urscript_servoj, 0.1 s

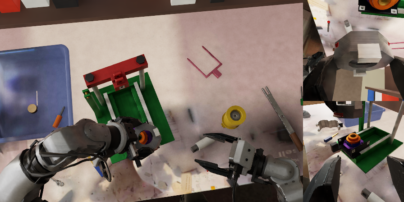R joints 12 -48 -20 -39 48 24 54, 203 -106 128, 40 89 -22, 91 -41 0, 56. L joints -92 65 -43 -18 81 -80 17, 235 25 154, 8 -62 -78, 95 28 -13, 62. Camera 107 22 899, 27 -3 -96, -9 -100 0
servoj([0.2160, -0.8440, -0.3526, -0.6850, 0.8304, 0.4115, 0.9349]) # right
rq_move(77) # right
servoj([-1.6080, 1.1273, -0.7592, -0.3132, 1.4110, -1.3956, 0.2929]) # left
rq_move(57) # left

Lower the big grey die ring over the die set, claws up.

servoj([0.2211, -0.8595, -0.3397, -0.6726, 0.8466, 0.3877, 0.9209]) # right
rq_move(71) # right
servoj([-1.5486, 1.0997, -0.8340, -0.4086, 1.7179, -1.3893, 0.3912]) # left
rq_move(189) # left
